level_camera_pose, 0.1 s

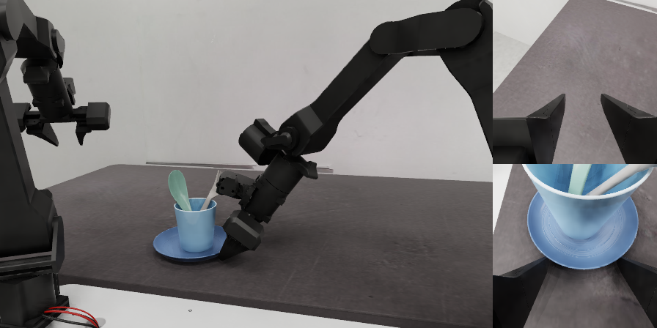R -29 272 577, -56 82 12, 20 0 98, 86. L -379 105 719, -15 76 63, 97 0 23, 44. Camera 289, 0 21 98, 100 0 0
R493568394444582512520500598086 L405526430485576563597500523044

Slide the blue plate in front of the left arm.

R489568396444582512520500598086
